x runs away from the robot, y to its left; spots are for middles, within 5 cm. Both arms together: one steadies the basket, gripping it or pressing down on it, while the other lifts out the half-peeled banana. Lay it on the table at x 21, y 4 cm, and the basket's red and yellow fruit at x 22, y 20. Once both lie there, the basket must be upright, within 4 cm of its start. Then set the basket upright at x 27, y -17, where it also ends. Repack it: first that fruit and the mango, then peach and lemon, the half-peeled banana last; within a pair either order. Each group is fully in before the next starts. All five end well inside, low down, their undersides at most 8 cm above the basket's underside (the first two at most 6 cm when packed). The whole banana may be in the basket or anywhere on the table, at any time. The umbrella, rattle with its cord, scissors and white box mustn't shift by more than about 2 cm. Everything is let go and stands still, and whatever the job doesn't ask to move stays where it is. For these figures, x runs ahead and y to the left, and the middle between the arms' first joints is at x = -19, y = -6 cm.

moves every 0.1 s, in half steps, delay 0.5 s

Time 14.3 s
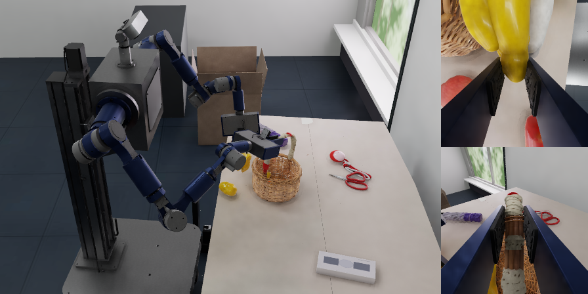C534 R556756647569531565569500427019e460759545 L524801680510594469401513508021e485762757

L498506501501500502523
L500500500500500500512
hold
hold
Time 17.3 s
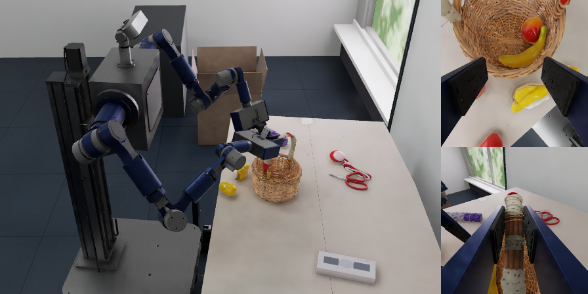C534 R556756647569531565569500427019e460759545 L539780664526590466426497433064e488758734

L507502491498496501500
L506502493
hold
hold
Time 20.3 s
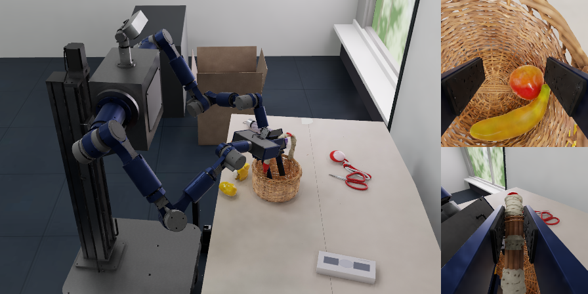C534 R556756647569531565569499427019e460759545 L554796641524582447425480436066e486758727

L499532487499506498500
L501526497504500494500
L508516510510496492500
L510512520512492491500
L511504524512490491500
L512504525512492491500
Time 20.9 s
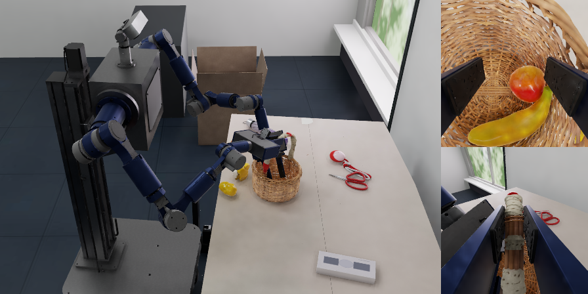C534 R556756647569531565569499427019e460759545 L555799639523581446424481438066e486758727

L514504525510492492500
L514508525510492492500
L512510525510494492500
L497494525511498500500
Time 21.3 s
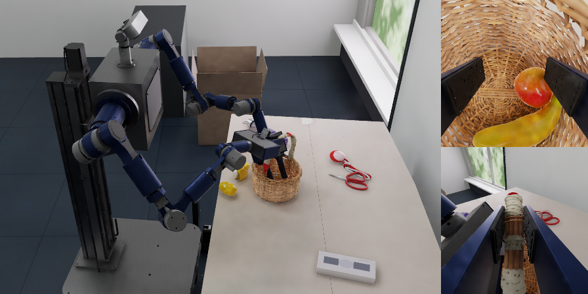C534 R556756647569531565569499427019e460759545 L557800641531582453426490433066e485759726

L483478522511500506500
L470468516511500513507
L462464512511502517507
L464468507506504515509
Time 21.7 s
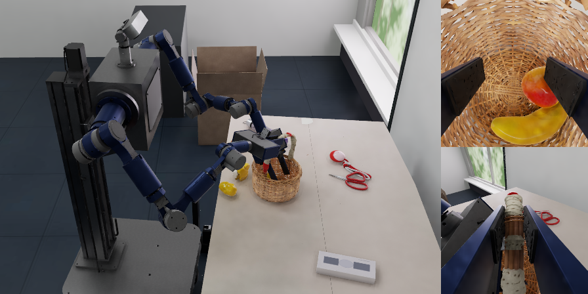C534 R556756647569531565569499427019e460759545 L561800646540583460430499428066e484759726

L472478504505502513508
L484490502503502507500
L497496499
hold
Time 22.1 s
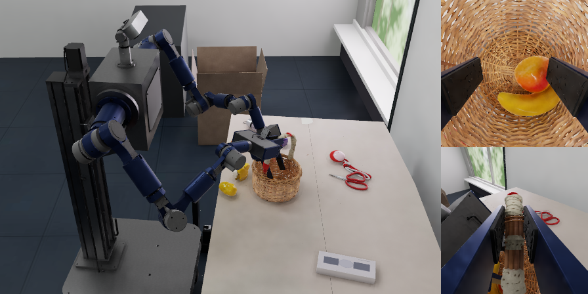C534 R556756647569531565569499427019e460759545 L554797651530590469430499429072e486757725

hold
L500518494503506507500
L501536487507512512500
L504544483508514514495
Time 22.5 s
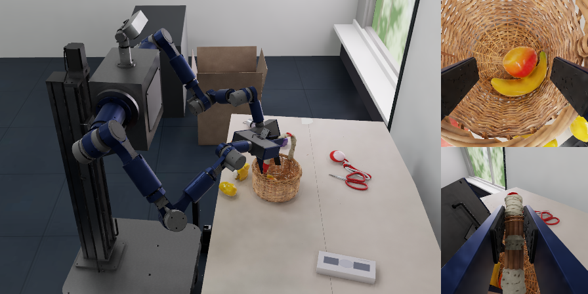C534 R556756647569531565569499427019e460759545 L550793651525592469429496430080e488753723

L506546481506516515495
L503542486504510511500
L502534484502506506500
L502532484
L501530487
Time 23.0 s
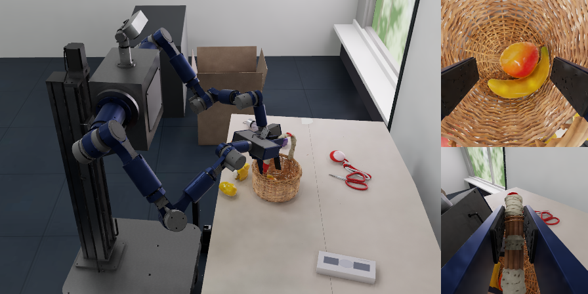C534 R556756647569531565569499427019e460759545 L550801650516595472424493435078e490749720

L500518494500500500460
L499506498500498500460
L500500500500500500460
L500500500500500500460
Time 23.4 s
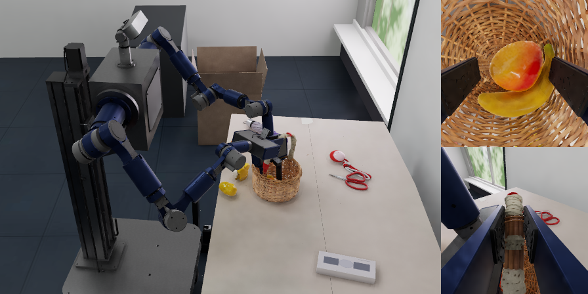C534 R556756647569531565569499427019e460759545 L551809646509596473421490439076e492743716

L500500500500500500460
L498492505502498493490
L495482510504496483490
L491466523504496483490
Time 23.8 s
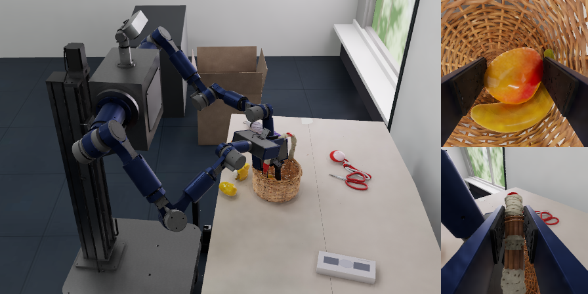C534 R556756647570531565568499427019e460759545 L552810645509596473421490439058e492743715

L486450531501496487490
L485434540500496494490
L481424546
L483420545
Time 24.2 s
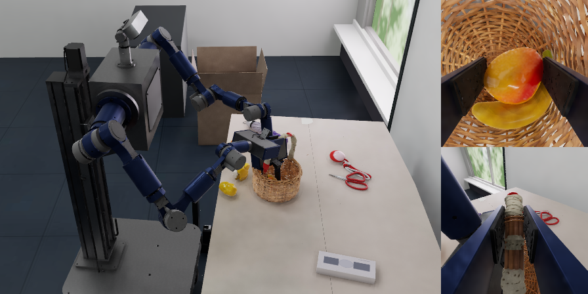C534 R556756647570531565568499427019e460759545 L551808645513595473421494438058e491745716

L486424542498498501490
L489442534
L492458524e501496497
L496480512e497500493
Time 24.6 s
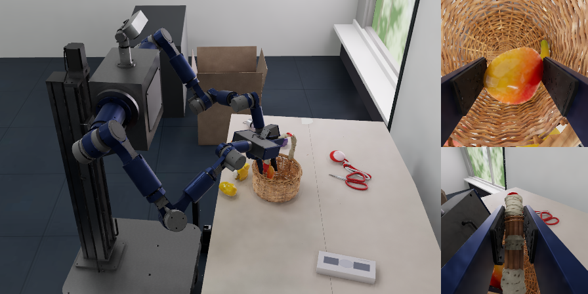C534 R556756647570531565568499427019e460759545 L547795653521595475423500436058e490751722

L499496503
hold
hold
hold
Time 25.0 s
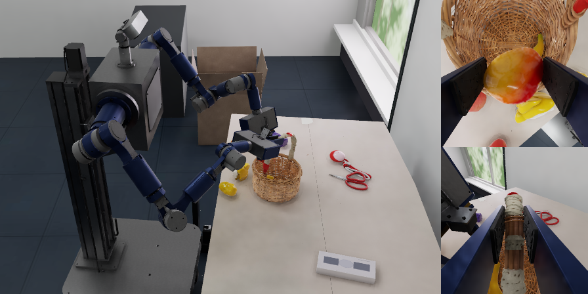C534 R556756647570531565568499427019e460759545 L545782661521595475424500435058e491750725

L489496521
L479492545501502502490
L476494554
L475496559501502502490
L480508559501502504490
L484518560501502504490
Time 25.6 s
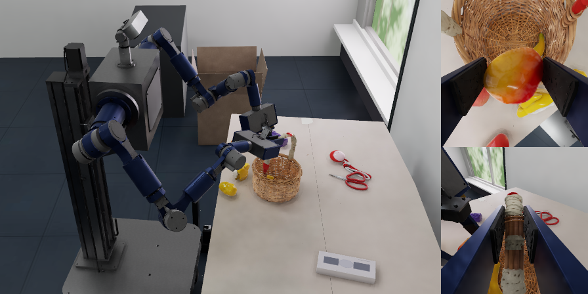C534 R556756647570531565568499427019e460759545 L544779662522594474423500436058e491751726

L489526560500502506490
L492530557500502506490
L495532553500502506490
L497536553498502507490
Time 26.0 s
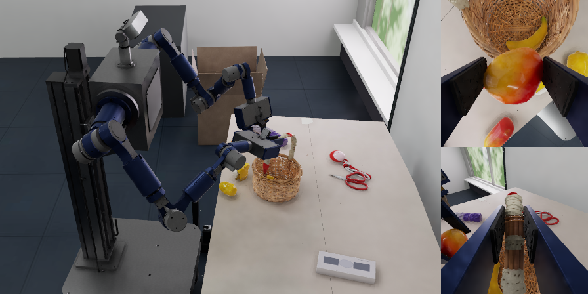C534 R556756647570531565568499427019e460759545 L539779674519595475422499437058e490755732

L497536553498500505490
L495538555498500505490
L495542549500500506490
L494546545500500506490
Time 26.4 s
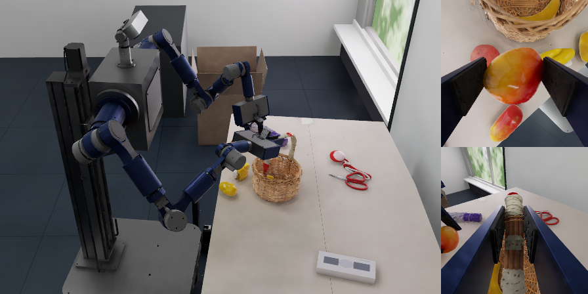C534 R556756647570531565568499427019e460759545 L537785687514596475421496438058e487760740

L494550534
L492558529
L491558523
L495550515
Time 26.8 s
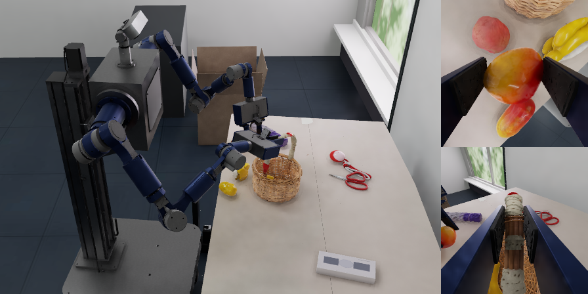C534 R556756647570531565568499427019e460759545 L536793698511596473421492439058e483765749

L497544508
L497540503
L498522501500500500521
L500506500500500500521
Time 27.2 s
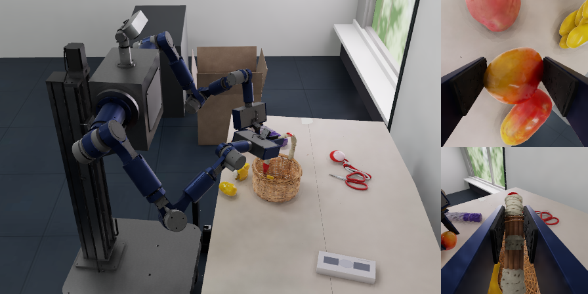C534 R556756647570531565568499427019e460759545 L535804703509596473421490439058e477769755

L500502500500500500513
hold
hold
hold
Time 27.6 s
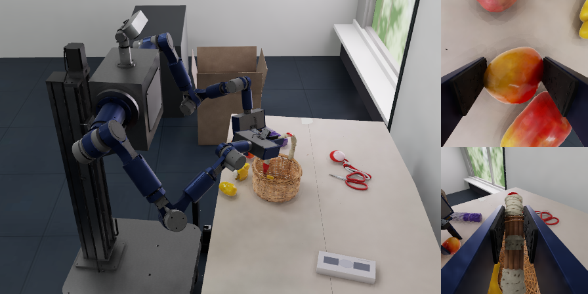C534 R556756647570531565568499427019e460759545 L535812705509596473421490439065e473771757

L499470509
L496442517
L506420517
L516408515
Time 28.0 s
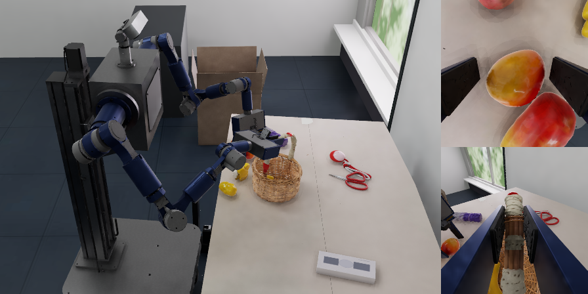C534 R556756647570531565568499427019e460759545 L535812705509596473421490439078e474771757

L517422511
L513446506
L507472502
L502492499
hold
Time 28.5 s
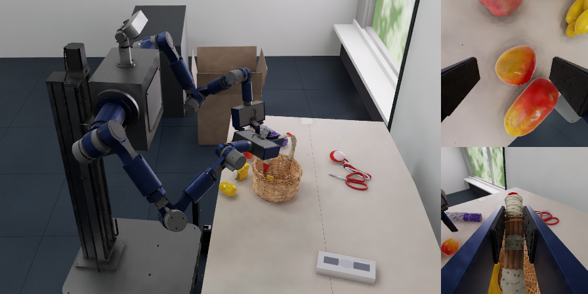C534 R556756647570531565568499427019e460759545 L535797709508596474421490439078e479767757

hold
R492482484500508500490 L492502507499510498500
R485462465500518500490 L484502515497518497500
R478460453500524500490 L476504522494524496500
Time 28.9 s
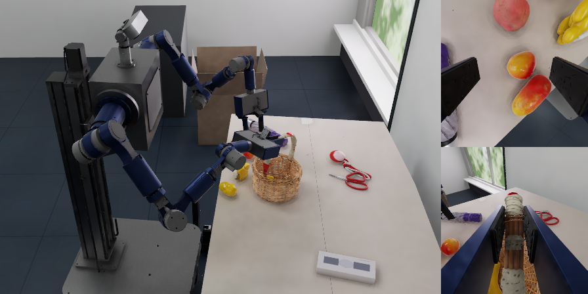C534 R556756647570531565568499427019e459760545 L537790710509596473421491439078e484763756

R473462446500526500490 L469506527495528493500
R482480470500514500490 L480506516499516496500
R482492470500516500490 L482506515497518497500
R471486453502526499490 L473506523493528494500
R462498450502528499490 L468508529493530494500
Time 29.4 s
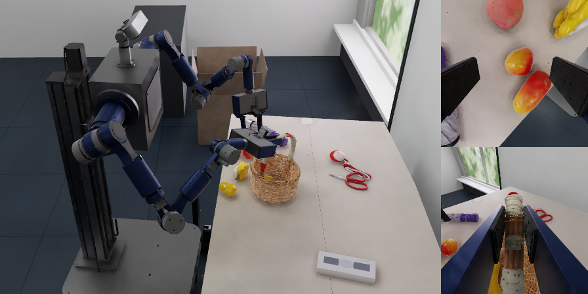C534 R553751641576532556560499420019e457762546 L534790712508595470414491450078e482764760

R461516453500528500490 L468506527495530493500
R460526457500526500490 L468508527495530493500
R458526463500526500490 L468512527493532494500
R463528471501520502490 L469520520496530495500
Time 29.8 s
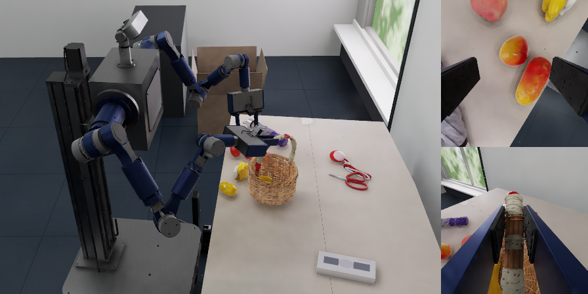C534 R548747632584531544546499411019e453766548 L529791716506594466406494466078e478766766

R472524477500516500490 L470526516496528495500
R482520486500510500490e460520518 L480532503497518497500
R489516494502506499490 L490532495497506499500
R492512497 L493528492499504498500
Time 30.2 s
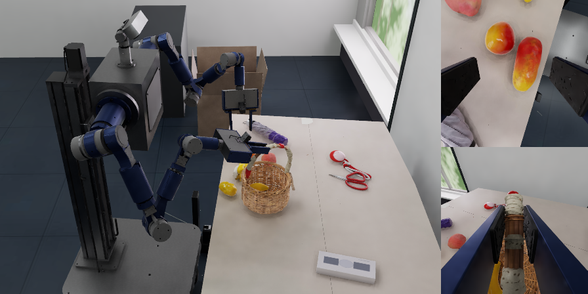C534 R539752622591532525527499404019e443774554 L522793722502592461401498490078e472767774

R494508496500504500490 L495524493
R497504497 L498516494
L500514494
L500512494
